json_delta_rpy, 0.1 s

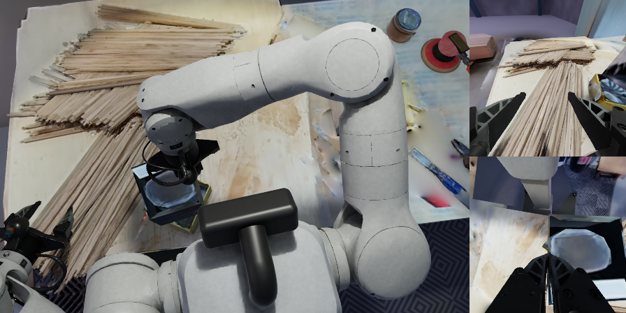R 235 76 225, -22 -6 -97, -10 99 -3, 2. L 250 413 164, 76 -28 -59, -34 -94 0, 82. Camera -2 29 1095, 29 -6 -95, -21 -98 0

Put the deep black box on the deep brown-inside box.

{"right": {"position": {"x": 2.7, "y": -13.4, "z": 2.1}, "rotation": {"roll": 0.1, "pitch": 0.2, "yaw": -1.8}, "grip": 0.00}}
